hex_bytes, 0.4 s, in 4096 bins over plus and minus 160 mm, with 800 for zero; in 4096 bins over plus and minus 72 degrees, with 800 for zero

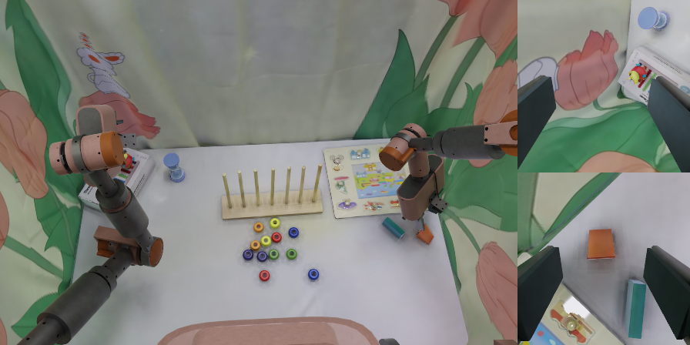R 398 1071 436, 32 91 -27, -66 1 -75, 52. L -320 817 523, -3 78 63, 4 63 -78, 58. Camera 1171, -2 88 47, 100 2 0

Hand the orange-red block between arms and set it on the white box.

7EF7DE83D8178057CA58380080080080080180541C
